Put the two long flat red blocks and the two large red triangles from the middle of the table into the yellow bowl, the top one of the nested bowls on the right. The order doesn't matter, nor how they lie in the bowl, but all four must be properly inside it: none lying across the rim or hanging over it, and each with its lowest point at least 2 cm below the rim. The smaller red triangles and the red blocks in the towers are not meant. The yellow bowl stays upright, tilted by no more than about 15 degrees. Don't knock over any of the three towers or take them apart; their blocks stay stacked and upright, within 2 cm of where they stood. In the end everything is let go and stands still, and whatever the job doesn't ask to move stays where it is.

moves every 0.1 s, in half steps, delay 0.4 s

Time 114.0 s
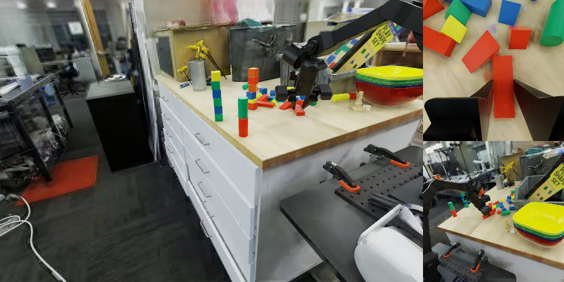C528 R577569440505589544598503481025

R530398493500492497490
R560392493499494496490
R580398493
R600412490496500495490
R607422492498500494490
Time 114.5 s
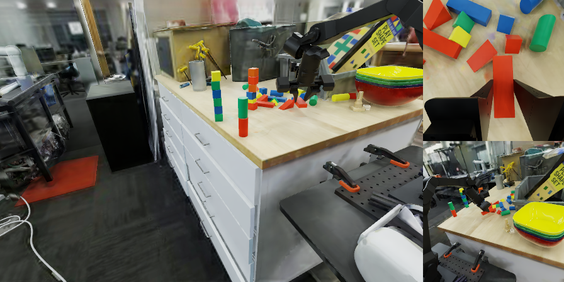C528 R580556439506590543599502484025

R614434494498500494490
R618440496499502496490
R622446498502504496490
R623452500502502493490
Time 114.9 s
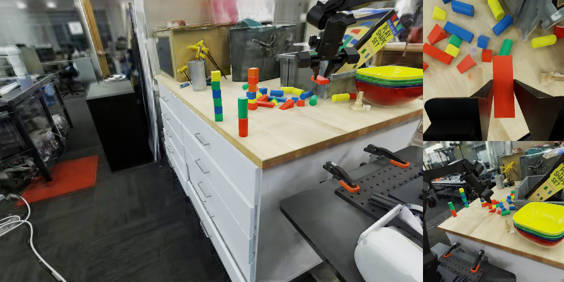C528 R598537438508591541599498485025

R626466508502502493490
R630474510502504493490
R632492516504504492490
R630502520506502491490
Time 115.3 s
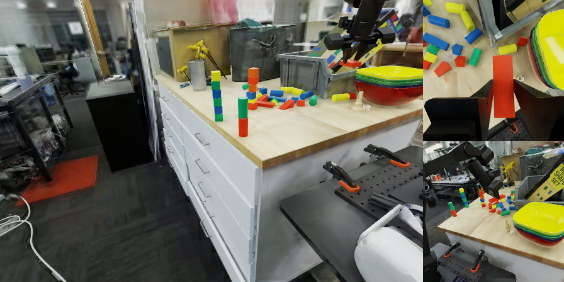C528 R622527438511590542598496483025

R623526527504500492490
R619540531502498493490
R608566534498496494490
R597584532495494494490
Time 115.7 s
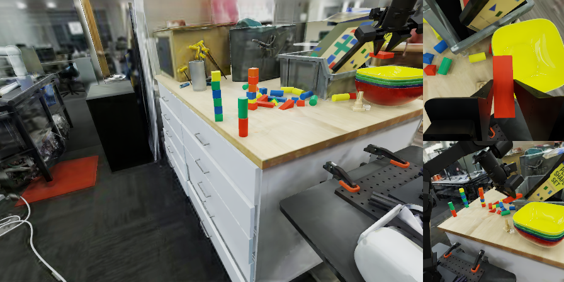C528 R648525441517589543598491480025

R568588527496494495490
R546586521498494497490
R524568515497494500490
R513552510
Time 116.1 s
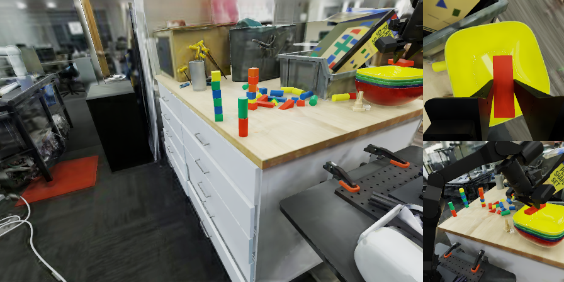C528 R670537447519588543598488483025

R504536505492498503490
R502526503489500506490
R501508502494500502520
R500500500500500500520
